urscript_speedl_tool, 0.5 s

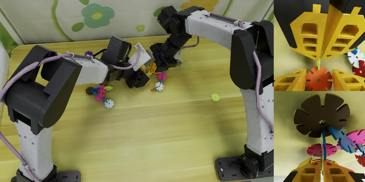R 88 694 430, -46 85 -26, 48 -1 -88, 1. L 58 704 414, 70 66 27, 48 -15 -86, 31. Camera 736, 4 90 44, 100 -4 0

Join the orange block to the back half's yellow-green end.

speedl(in_tool([0.000, 0.000, 0.000, 0.00, 0.00, 0.00]), a=5) # right
rq_move(255) # right
speedl(in_tool([0.006, -0.001, 0.006, 0.00, 0.00, 0.00]), a=5) # left
rq_move(200) # left
